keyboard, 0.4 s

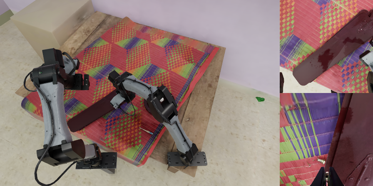R -102 864 494, -3 99 13, -73 -11 67, 7. L -302 598 427, -1 88 48, 100 1 0, 98. Camera 923, -2 85 53, 100 2 0

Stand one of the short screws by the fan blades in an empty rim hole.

R> d34 r13 w27 k3 e8 j9 x6
